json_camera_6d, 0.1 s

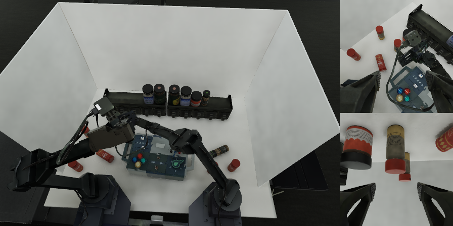R -321 78 1085, -80 16 58, -21 83 -52, 65. L -217 47 737, -45 -5 89, 76 -55 35, 66. Camera 1096, 0 -54 -84
{"right": {"position": [-0.321, 0.078, 1.085], "rotation": [0.561, 0.539, 0.628, -0.208, 0.827, -0.523], "gripper": 0.065}, "left": {"position": [-0.217, 0.047, 0.737], "rotation": [-0.474, -0.834, -0.282, 0.758, -0.550, 0.350], "gripper": 0.066}}

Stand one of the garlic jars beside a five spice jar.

{"right": {"position": [-0.321, 0.078, 1.090], "rotation": [0.561, 0.545, 0.623, -0.215, 0.823, -0.526], "gripper": 0.066}, "left": {"position": [-0.217, 0.047, 0.737], "rotation": [-0.475, -0.834, -0.281, 0.758, -0.550, 0.350], "gripper": 0.067}}
